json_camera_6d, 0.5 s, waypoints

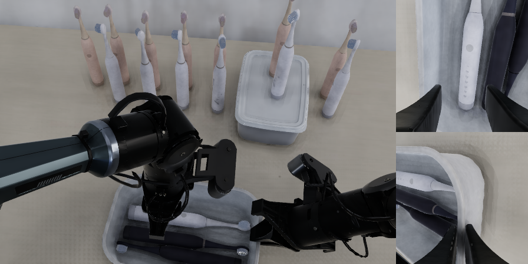R 98 161 684, -63 33 70, 76 46 47, 7. L -52 103 687, -8 46 88, -10 88 -47, 42. Camera 727, 0 -55 -84
{"right": {"position": [0.098, 0.161, 0.684], "rotation": [0.169, -0.826, 0.537, 0.757, 0.458, 0.466], "gripper": 0.007}, "left": {"position": [-0.052, 0.103, 0.687], "rotation": [0.992, 0.128, 0.020, -0.104, 0.876, -0.471], "gripper": 0.042}}

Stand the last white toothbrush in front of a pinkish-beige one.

{"right": {"position": [0.099, 0.161, 0.684], "rotation": [0.168, -0.826, 0.538, 0.757, 0.458, 0.466], "gripper": 0.001}, "left": {"position": [-0.053, 0.106, 0.687], "rotation": [0.989, 0.145, 0.027, -0.115, 0.869, -0.482], "gripper": 0.042}}
